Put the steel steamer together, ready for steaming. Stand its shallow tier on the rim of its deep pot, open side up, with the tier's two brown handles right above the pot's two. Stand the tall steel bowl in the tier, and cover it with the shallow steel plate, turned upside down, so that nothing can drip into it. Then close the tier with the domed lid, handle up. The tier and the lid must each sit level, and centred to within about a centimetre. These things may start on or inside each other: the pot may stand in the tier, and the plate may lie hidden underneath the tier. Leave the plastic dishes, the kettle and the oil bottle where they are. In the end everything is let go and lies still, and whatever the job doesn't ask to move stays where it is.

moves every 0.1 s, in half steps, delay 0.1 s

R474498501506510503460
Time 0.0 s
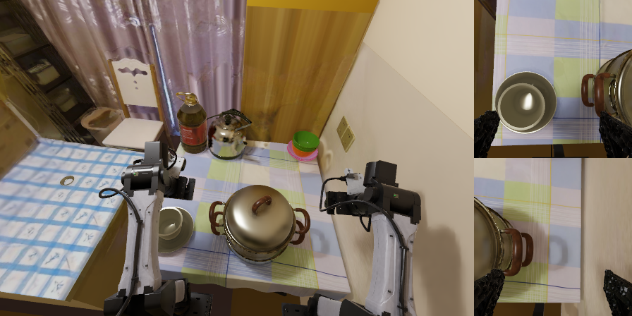C546 R590643339507587548599498489094 L454644350510587548599493492094

R448494500515518508460
R425494497520526512477
R422484491524534515500
R431480492524540517500
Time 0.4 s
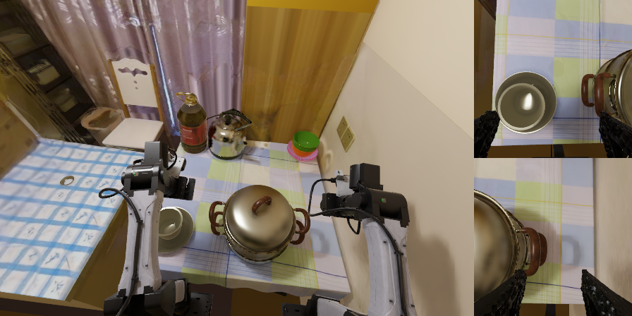C546 R580645338504586550599503487053 L454644350510587548599493492094

R433484496522544519500
R433488498520546520500
R442486501520546520500
R444484505520548520500
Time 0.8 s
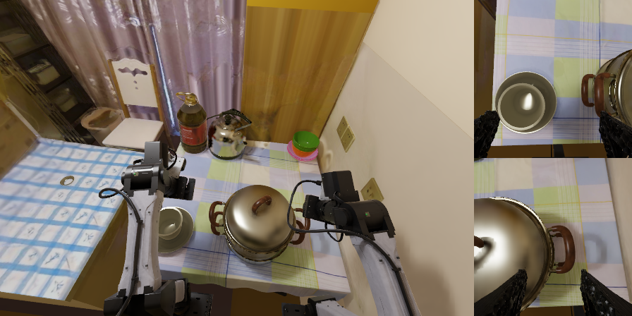C546 R564644336503583555597512477052 L454644350510587548599493492094

R445484509521550522500
R447488510520548520500
R446486506518550518500
R446484500516552516500
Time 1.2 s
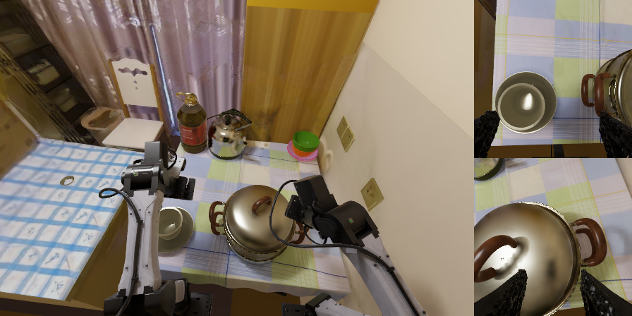C546 R552643335503580560591523464052 L454644350510587548599493492094

R462480501514546514500
R465470496518548514500
R463468492520550514500
R465470490517542510500
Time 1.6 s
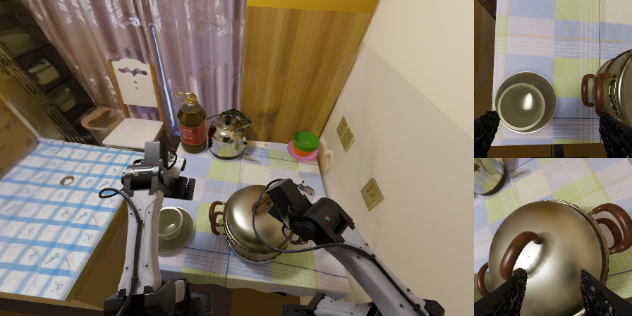C546 R540642334506578563581533452052 L454644350510587548599493492094

R469474494515542510500
R481472494515540508500
R483470494515536508500
R487474493515532504500
